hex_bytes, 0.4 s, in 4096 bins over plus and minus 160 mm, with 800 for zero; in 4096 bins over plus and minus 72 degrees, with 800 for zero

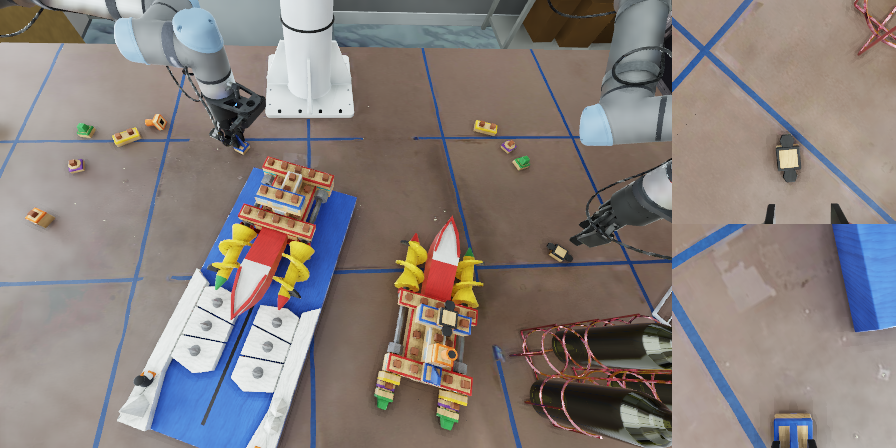R -235 674 556, 0 100 0, -47 0 -88, 24. L 568 591 263, 0 100 0, -70 0 -71, 49. Camera 705, 4 91 42, 100 -5 0

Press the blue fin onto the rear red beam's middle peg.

800800800800800800B9D7F58058687FD7FF8076F2
